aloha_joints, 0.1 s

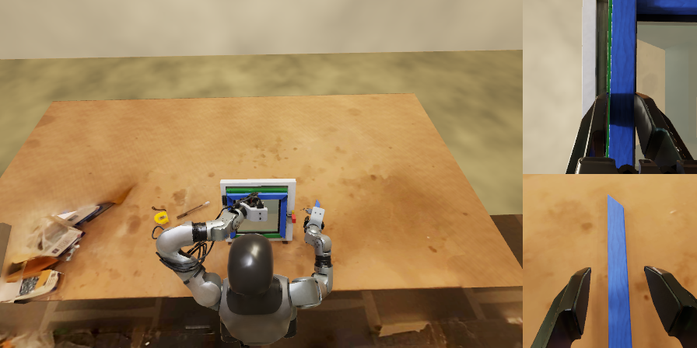R joints -27 -26 -16 -17 64 69 -47, 324 -256 37, 69 -26 -68, -34 -94 1, 49. L joints -141 65 -99 -34 -67 44 5, 325 3 255, 74 -49 -46, -53 0 -85, 22. Camera -81 -14 1034, 55 0 -84, 0 -100 0
[-2.456, 1.126, -1.726, -0.594, -1.176, 0.771, 0.091, 0.27, -0.463, -0.456, -0.278, -0.290, 1.118, 1.196, -0.814, 0.60]

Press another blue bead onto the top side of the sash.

[-2.438, 1.121, -1.742, -0.573, -1.137, 0.756, 0.089, 0.00, -0.463, -0.464, -0.287, -0.292, 1.119, 1.193, -0.811, 0.61]
